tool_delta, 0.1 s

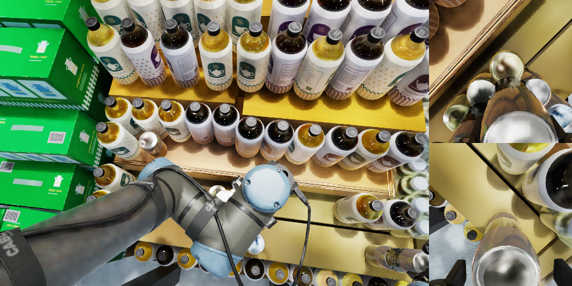R 465 722 -79, -1 100 0, 79 0 61, 88. L 46 711 64, 0 100 0, 61 0 -79, 64. Camera 950, -7 94 33, 100 8 0

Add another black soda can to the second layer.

R500499510500500500496 L496497513500499500460
